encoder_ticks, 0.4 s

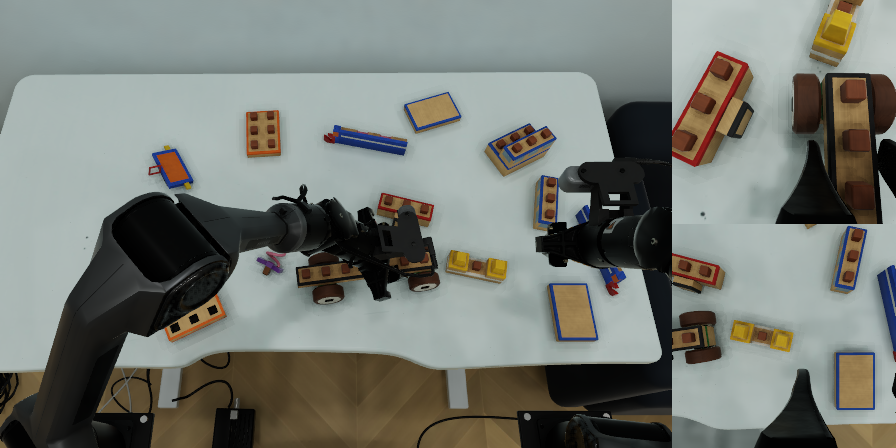R joints -6 73 -34 6 34 -12, 255 -319 199, 33 0 -94, 1 -100 0, 59. L joints -47 133 -74 -65 17 93, 280 -98 60, 9 -56 -82, -99 -15 0, 44. Camera -3 6 854, 40 -1 -92, 0 -100 1
1975,2879,1660,2113,2437,1916,59,1511,3556,1205,1306,2244,3105,44

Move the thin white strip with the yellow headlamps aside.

2004,2950,1639,2100,2433,1800,53,1566,3433,1299,1354,2273,3081,44
